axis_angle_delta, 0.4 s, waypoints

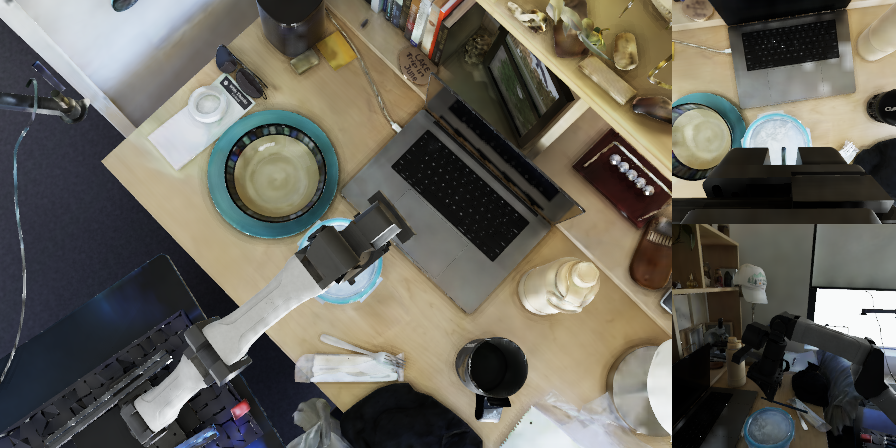R 467 8 172, 29 1 -96, 2 -100 0, 5. Camera 366 -99 1454, 10 13 -99, 80 -60 0

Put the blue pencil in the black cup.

position: 3.6 -5.2 9.0; rotation: -0.08 -0.96 -0.28 20.2; gripper: 0.0
